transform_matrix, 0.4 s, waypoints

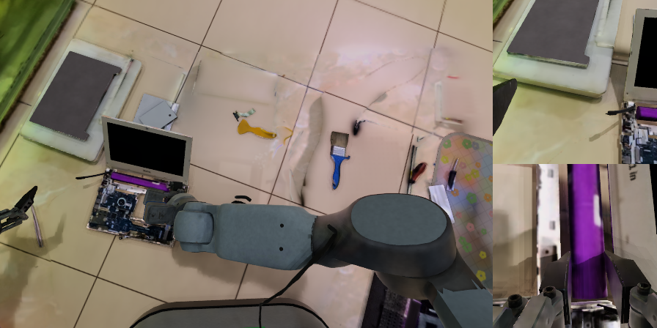R 357 187 26, 33 42 -84, 94 -23 26, 25. L 356 461 236, 81 -11 -58, -13 -99 0, 101. Camera 301 -3 793, 17 -7 -98, -2 -100 7
right matrix: 0.082 0.939 0.334 0.357 0.879 -0.226 0.419 0.187 0.469 0.260 -0.844 0.026; gripper: 0.025
left matrix: 0.573 -0.132 0.809 0.356 -0.080 -0.991 -0.105 0.461 0.816 -0.005 -0.578 0.236; gripper: 0.101

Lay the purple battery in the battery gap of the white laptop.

right matrix: 0.085 0.939 0.334 0.357 0.881 -0.227 0.415 0.184 0.465 0.259 -0.846 0.025; gripper: 0.000
left matrix: 0.572 -0.134 0.809 0.357 -0.081 -0.991 -0.106 0.461 0.816 -0.005 -0.578 0.236
